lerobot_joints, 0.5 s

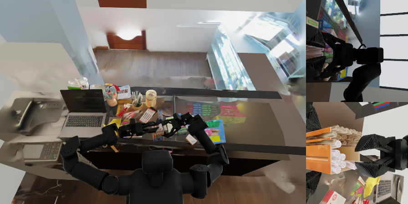R joints -37 -43 23 -117 -24 42 81, 386 -56 85, -18 83 -52, 98 20 -2, 72. L joints 82 113 70 -129 79 -6 -15, 393 -32 166, 21 -97 -13, -98 -21 2, 18. Camera -115 34 1206, 57 -3 -82, -3 -100 2
{"right_j1.pos": -36.6, "right_j2.pos": -42.9, "right_j3.pos": 23.4, "right_j4.pos": -117.1, "right_j5.pos": -24.0, "right_j6.pos": 41.7, "right_j7.pos": 81.4, "right_grip.pos": 76, "left_j1.pos": 81.7, "left_j2.pos": 112.7, "left_j3.pos": 69.9, "left_j4.pos": -128.9, "left_j5.pos": 79.2, "left_j6.pos": -6.0, "left_j7.pos": -15.0, "left_grip.pos": 19}

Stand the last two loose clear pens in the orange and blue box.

{"right_j1.pos": -36.6, "right_j2.pos": -42.9, "right_j3.pos": 23.4, "right_j4.pos": -117.1, "right_j5.pos": -24.0, "right_j6.pos": 41.7, "right_j7.pos": 81.4, "right_grip.pos": 68, "left_j1.pos": 71.3, "left_j2.pos": 111.8, "left_j3.pos": 72.7, "left_j4.pos": -129.8, "left_j5.pos": 85.0, "left_j6.pos": 12.2, "left_j7.pos": -18.6, "left_grip.pos": 20}
